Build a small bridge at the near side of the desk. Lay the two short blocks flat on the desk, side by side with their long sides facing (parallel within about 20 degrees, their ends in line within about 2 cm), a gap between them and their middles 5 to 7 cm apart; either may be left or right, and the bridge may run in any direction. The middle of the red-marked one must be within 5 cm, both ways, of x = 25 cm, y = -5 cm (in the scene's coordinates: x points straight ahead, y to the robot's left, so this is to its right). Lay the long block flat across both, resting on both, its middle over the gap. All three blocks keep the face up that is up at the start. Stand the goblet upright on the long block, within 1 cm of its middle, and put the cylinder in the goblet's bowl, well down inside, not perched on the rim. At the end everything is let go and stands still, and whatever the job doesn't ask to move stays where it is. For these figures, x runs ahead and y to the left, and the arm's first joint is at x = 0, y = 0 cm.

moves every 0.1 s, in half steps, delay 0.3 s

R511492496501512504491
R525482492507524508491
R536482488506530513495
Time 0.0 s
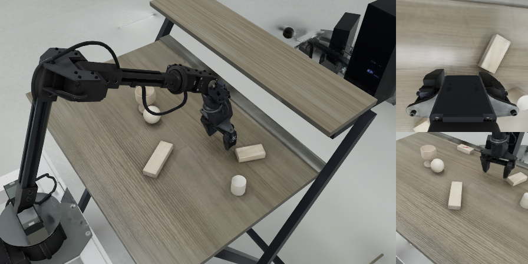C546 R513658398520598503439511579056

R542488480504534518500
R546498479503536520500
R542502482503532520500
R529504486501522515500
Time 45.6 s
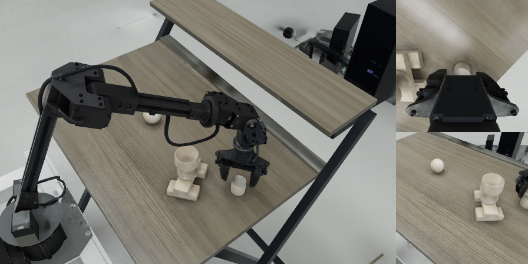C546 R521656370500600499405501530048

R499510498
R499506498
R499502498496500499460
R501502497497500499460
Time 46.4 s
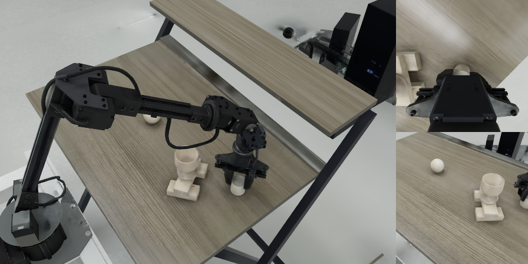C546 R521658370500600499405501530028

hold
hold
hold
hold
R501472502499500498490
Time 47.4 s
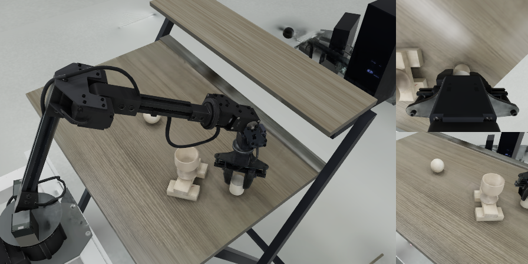C546 R520653369498600497405499530028

R426426525
R430452523
R439468520
R454474515
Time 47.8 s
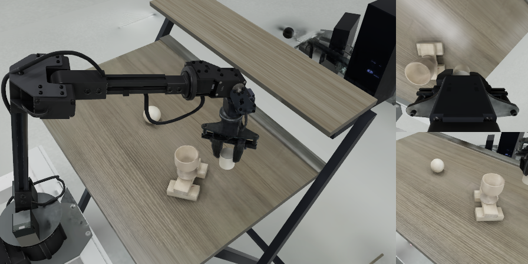C546 R511635371501600498405502530028

R463484515
R466492513
R468496513
R474494511
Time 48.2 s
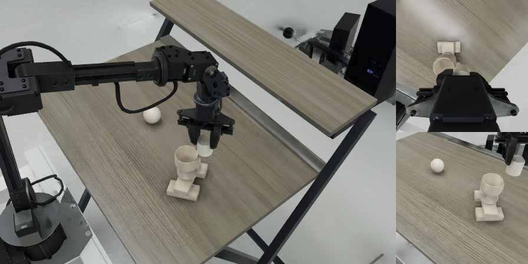C546 R503632374501600498405502530028

R478494509
R482494510
R487498511
R491504509
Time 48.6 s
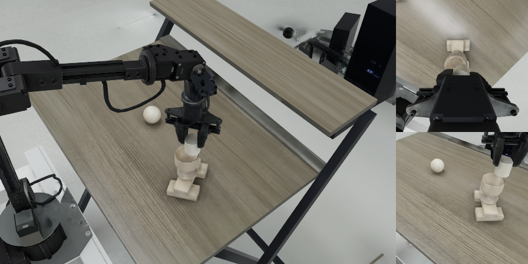C546 R497633374499600497404500529028

R494506506
R496498506
R497494505
R497494505
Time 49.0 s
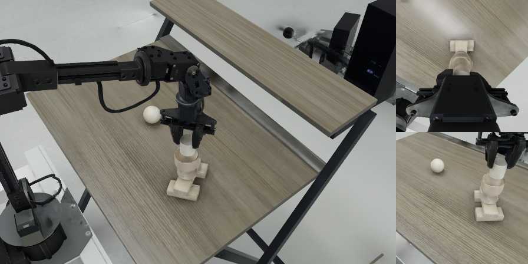C546 R496634375499600497404500529028

R497494505
R497494505
R497492505
R497494505
R499496503
R499498503
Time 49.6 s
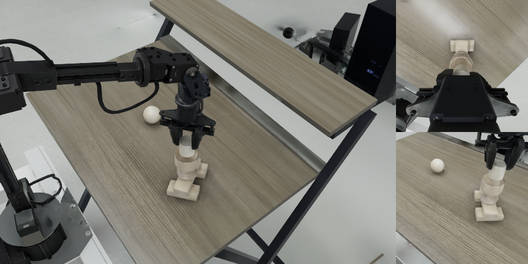C546 R496634375500600497404501529028

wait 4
R501516502
R501526502499500503490
R498524501
R500522500
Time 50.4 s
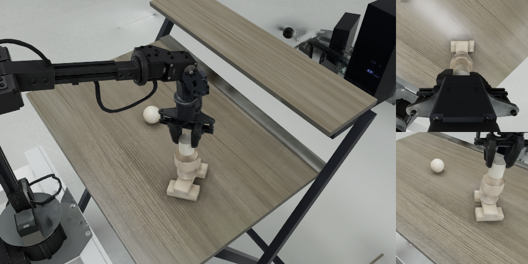C546 R496634375501600498404502529028

R499524498
R499524498
R499522498
R499520498
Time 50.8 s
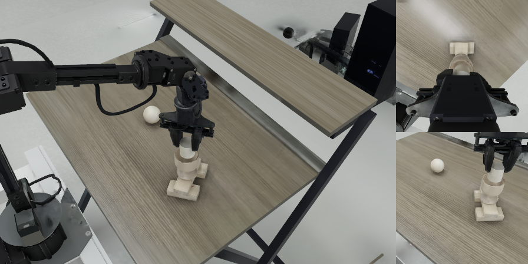C546 R496637376501600498404502529028

R499520498
R499518498
R499512498
R499508498
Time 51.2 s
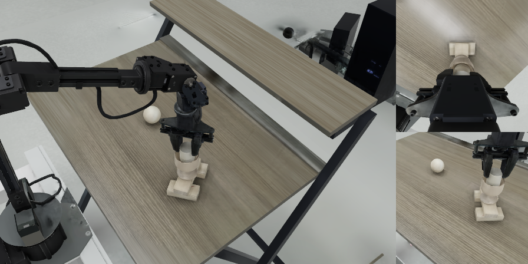C546 R496640376501600498404502529028

R499506498
R499506498
R499506498
R500504500
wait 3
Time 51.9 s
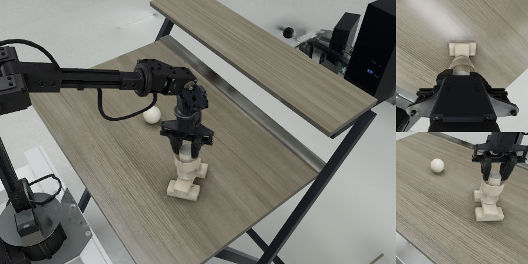C546 R495641376501600498404501529028

hold
R500500500500500500514
R500500500498500501512
R500500500500500500510
hold
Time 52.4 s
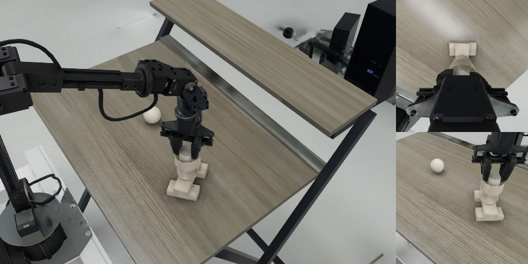C546 R495642376500600498404501529028

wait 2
R500472500
R501442502503500497500
R490422489
R480410477
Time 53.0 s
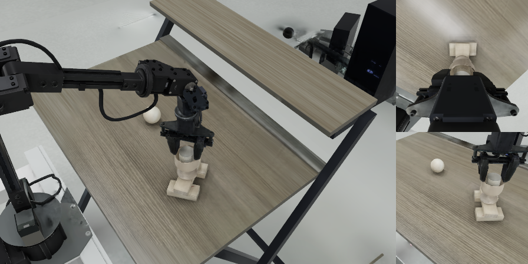C546 R495642375499600497404500529038

R486440484
R496474495
R498494494
R499496496
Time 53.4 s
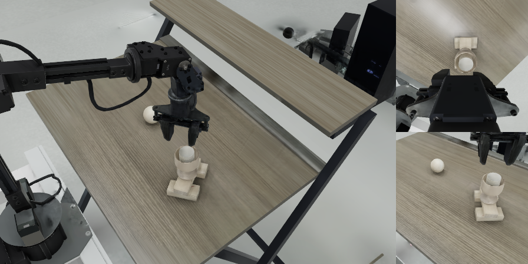C546 R493628374502600498404502529038

R499496496
R499496496
hold
hold
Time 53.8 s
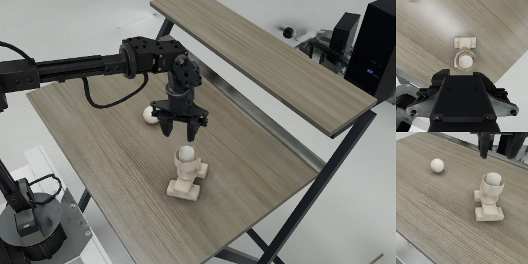C546 R493628374501600498404502529038

hold
hold
hold
hold
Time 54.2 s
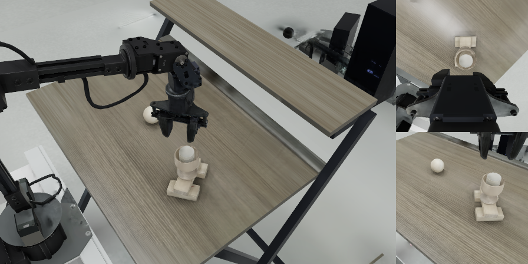C546 R493628374501600498404501529038

hold
hold
hold
hold
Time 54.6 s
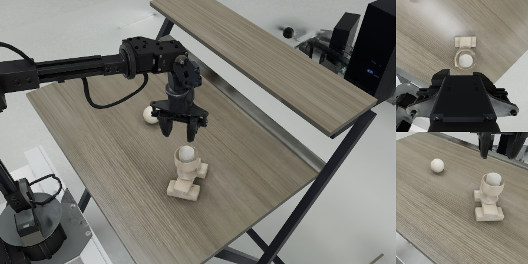C546 R493627374501600498404501529038

hold
hold
hold
hold
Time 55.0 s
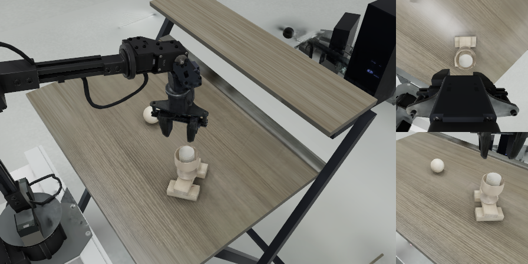C546 R493627374501600498404501529038

hold
hold
hold
hold
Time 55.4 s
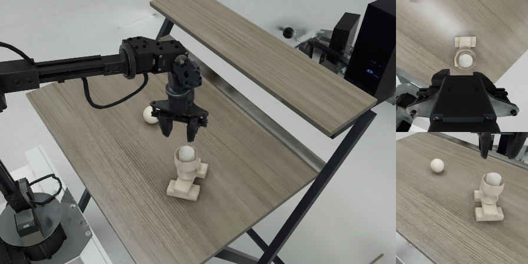C546 R493627374501600498404501529038

done
